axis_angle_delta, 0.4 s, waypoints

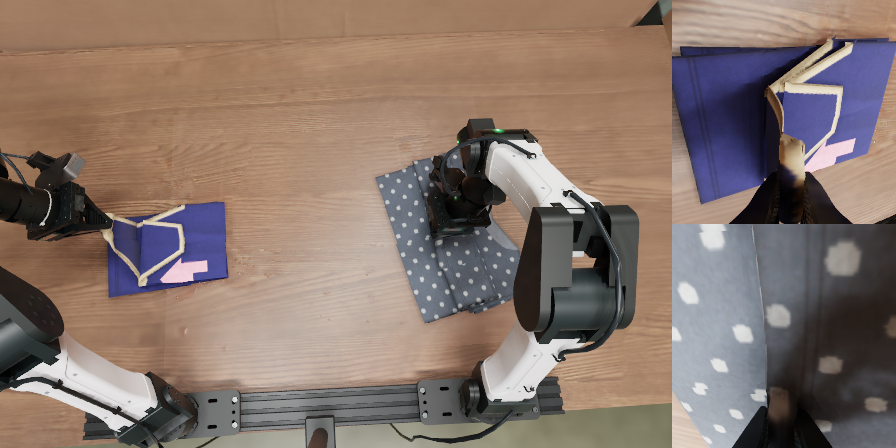R 294 -217 30, -20 25 -95, 5 -96 -26, 12. L 312 366 118, 4 -46 -89, 11 -88 46, 12. Camera 68 -11 828, 30 -2 -95, -5 -100 0

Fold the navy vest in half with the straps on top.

right position: 0.0 0.0 0.0; rotation: -0.11 0.98 -0.15 0.1; gripper: 0.0
left position: -0.9 3.5 -5.9; rotation: -0.88 -0.40 -0.25 13.3; gripper: 0.0
